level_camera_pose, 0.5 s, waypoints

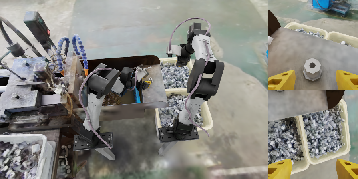R 237 734 610, -24 93 28, 11 -26 96, 50. L 65 876 562, 82 38 42, 47 -3 -88, 49. Camera 922, -2 87 49, 100 2 0
R559683403476593528511474596050 L516719391582538542547497412049

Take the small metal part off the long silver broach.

L511704388584534542545500411050
